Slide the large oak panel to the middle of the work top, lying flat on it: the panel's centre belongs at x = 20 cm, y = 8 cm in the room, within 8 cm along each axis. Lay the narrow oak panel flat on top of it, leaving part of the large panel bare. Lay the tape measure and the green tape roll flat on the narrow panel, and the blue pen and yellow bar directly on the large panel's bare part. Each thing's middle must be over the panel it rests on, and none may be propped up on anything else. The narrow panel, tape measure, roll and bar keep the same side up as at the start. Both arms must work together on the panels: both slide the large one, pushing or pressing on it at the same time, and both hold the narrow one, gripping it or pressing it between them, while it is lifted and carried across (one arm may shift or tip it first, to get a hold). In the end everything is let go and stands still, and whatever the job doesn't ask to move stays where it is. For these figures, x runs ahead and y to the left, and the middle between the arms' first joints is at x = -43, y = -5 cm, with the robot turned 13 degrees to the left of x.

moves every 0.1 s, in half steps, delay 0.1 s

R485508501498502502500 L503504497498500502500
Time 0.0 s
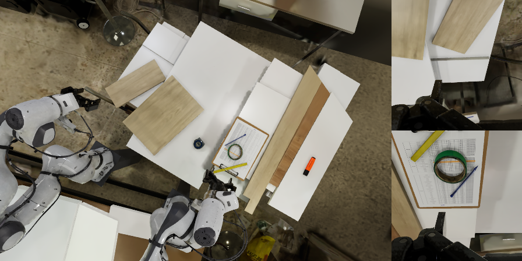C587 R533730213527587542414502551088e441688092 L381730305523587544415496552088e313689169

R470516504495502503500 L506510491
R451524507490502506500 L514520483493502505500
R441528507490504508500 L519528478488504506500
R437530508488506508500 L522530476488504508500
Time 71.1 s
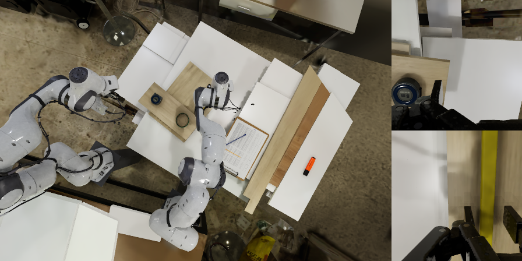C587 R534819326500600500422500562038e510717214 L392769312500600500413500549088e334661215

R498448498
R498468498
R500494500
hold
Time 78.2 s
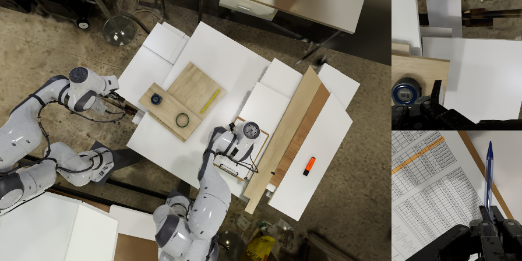C587 R555776261499600500449500586008e495666167 L392769312500600500413500549088e334661215

R471522555500492498493
R469524556498492498493
R471528555500492500493
R474530553500492500493
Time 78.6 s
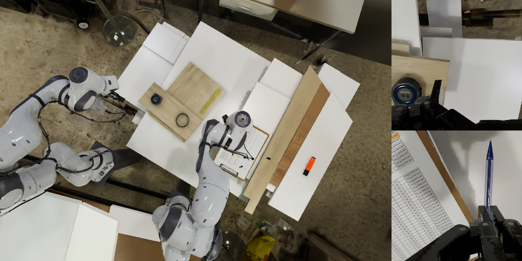C587 R548781273499600500444500583008e499669174 L392769312500600500413500549088e334661215

R474530553500492498493
R470530553500492498493
R470530553500492500493
R474530552500492500493
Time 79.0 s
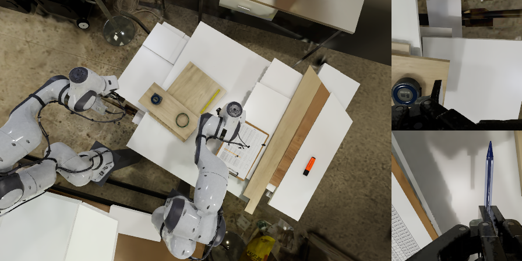C587 R541788283499600500438500579008e502674181 L392769312500600500413500549088e334661215

R474532553500492498493
R471530555500492498493
R471530555500492498493
R474530553500492500493
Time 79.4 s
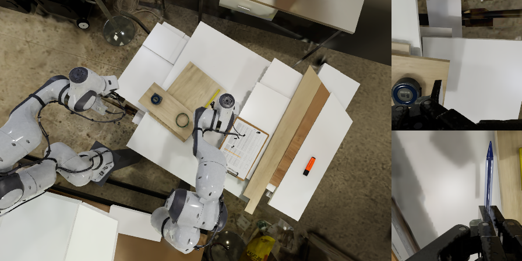C587 R535795294500600500433500574008e504680189 L392769312500600500413500549088e334661215

R472532553498492500493
R472530553498492500493
R473528555500492498493
R474528553500492498493
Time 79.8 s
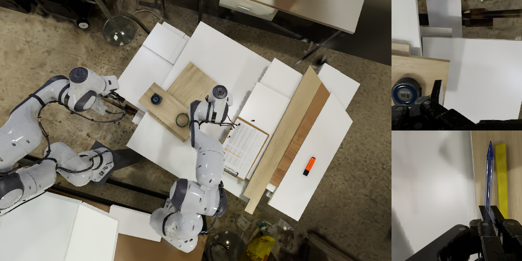C587 R528801305499600500428500570008e505688198 L392769312500600500413500549088e334661215

R474530552500492498493
R472532553500492500493
R474534552500492500493
R479532549500492500493
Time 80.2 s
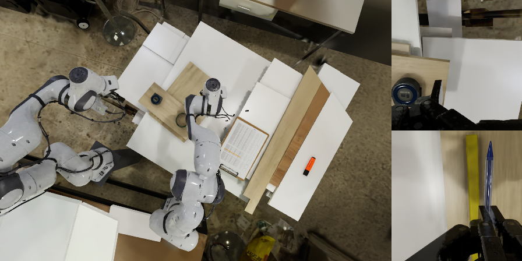C587 R521808315499600500424499565008e504696206 L392769312500600500413500549088e334661215

R489518532
R493518523
R496520516
R492528519
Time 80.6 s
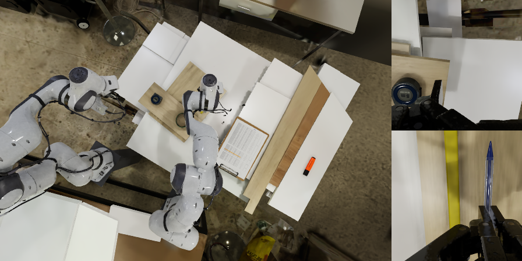C587 R518813321499600500422499563008e503704211 L392769312500600500413500549088e334661215

R494524517
R500514510
R503512503
R503514503
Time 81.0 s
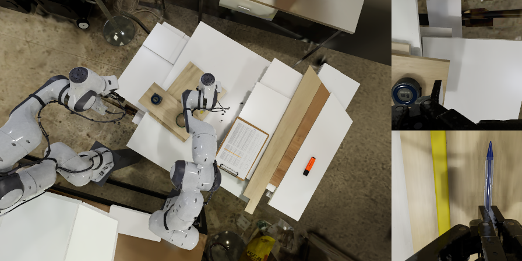C587 R517818324499600500422500563008e503708213 L392769312500600500413500549088e334661215

R502514502
R502510502
R503508503
R503510503
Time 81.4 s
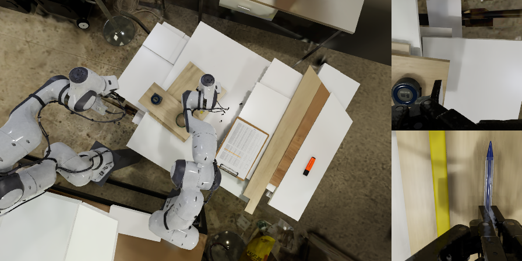C587 R517821324499600500422500563008e503709214 L392769312500600500413500549088e334661215

R503508503
R502502502
R502496502
R502496502
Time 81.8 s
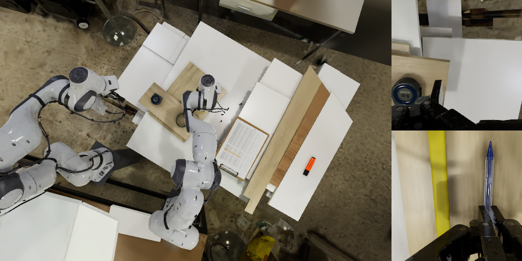C587 R517822324499600500422499563008e503710214 L392769312500600500413500549088e334661215

hold
hold
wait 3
R500500500500500500525
R500500500500500500525
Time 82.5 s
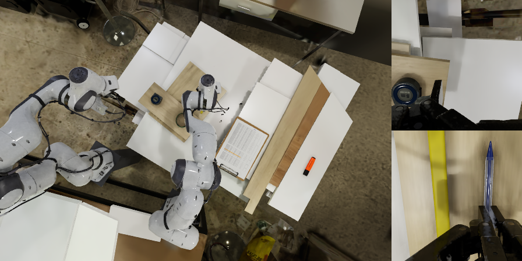C587 R517822324500600500422500563008e503710214 L392769312500600500413500549088e334661215

R500500500500500500523
R500500500500500500513
R500488500
R500474500
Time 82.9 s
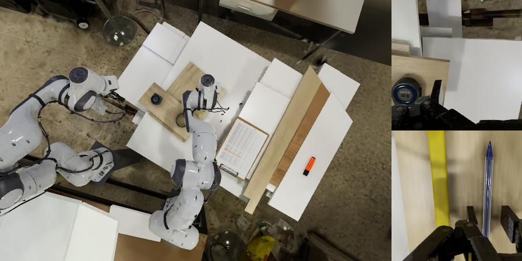C587 R517822324500600500422500563032e503709214 L392769312500600500413500549088e334661215

R499438494
R498416489
R500402465
R502406445
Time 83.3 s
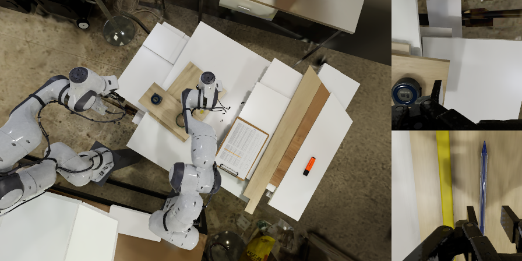C587 R518808323500600500422500563032e502702210 L392769312500600500413500549088e334661215

R504422421
R504430411
R503440404
R505440405
